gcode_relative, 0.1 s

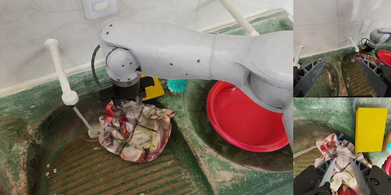R 480 -61 40, -3 -4 -100, -6 -100 4, 36. L 357 288 335, 78 -25 -58, -29 -96 2, 83. Camera 114 36 729, 47 -19 -86, -37 -93 0

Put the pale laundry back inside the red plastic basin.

T1 G91 G1 X-0.2 Y-0.4 Z-1.1 A0.0 B0.0 C0.0 S35.5
